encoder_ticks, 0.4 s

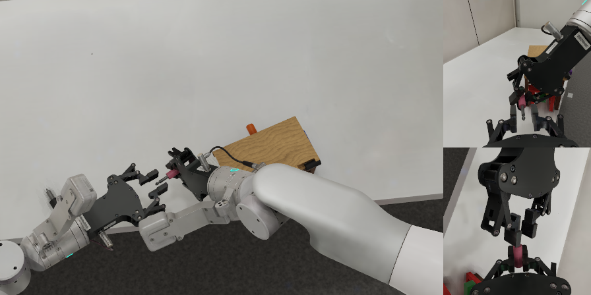R joints 60 9 -84 -65 -14 16 29, 563 120 101, 50 51 -70, 62 35 70, 10. L joints -43 41 73 -50 -64 -27 -47, 537 156 114, 49 -85 -18, -87 -50 1, 21. Camera 193 89 1060, 38 -5 -92, -12 -99 0
2736,2150,1088,1314,1889,2235,2383,10,1563,2517,2880,1481,1318,1739,1509,21

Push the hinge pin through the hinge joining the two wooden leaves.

2742,2241,1097,1174,1892,2286,2409,0,1556,2588,2881,1364,1333,1789,1562,4
